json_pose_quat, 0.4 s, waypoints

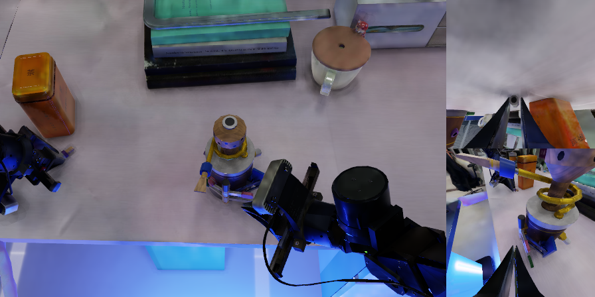R 238 -34 64, 37 82 -45, 91 -41 0, 3. L 354 292 14, 37 -34 -86, 68 73 1, 13. Camera 6 3 682, 48 1 -88, 0 -100 -1
{"right": {"position": [0.238, -0.034, 0.064], "rotation": [0.286, -0.714, -0.462, -0.441], "gripper": 0.003}, "left": {"position": [0.354, 0.292, 0.014], "rotation": [0.246, 0.356, 0.897, -0.094], "gripper": 0.013}}

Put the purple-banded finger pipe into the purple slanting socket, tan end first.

{"right": {"rotation": [0.285, -0.714, -0.463, -0.441], "gripper": 0.002}, "left": {"position": [0.328, 0.284, 0.044], "rotation": [0.262, 0.396, 0.876, -0.082], "gripper": 0.006}}
